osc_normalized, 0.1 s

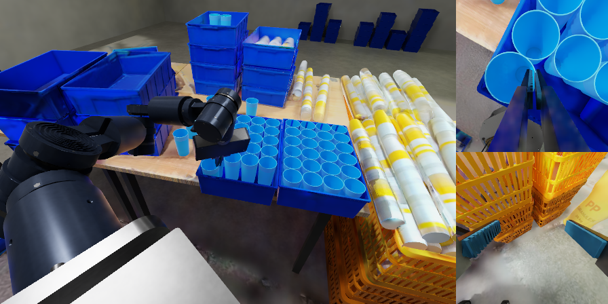R 645 -407 -56, 75 1 -67, -1 -100 -2, 92. L 464 482 124, 14 31 -94, 90 -43 -1, 3. Base. Head 48 41. Camera 124 60 645, 51 56 -66, 74 -67 0

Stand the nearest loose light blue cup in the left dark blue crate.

[0.000, 0.000, 0.000, 0.000, 0.000, 0.000, -0.99, 0.000, 0.000, -0.015, 0.000, 0.000, 0.000, 1.00, 0.000, 0.000, 0.000, 0.000, 0.000]
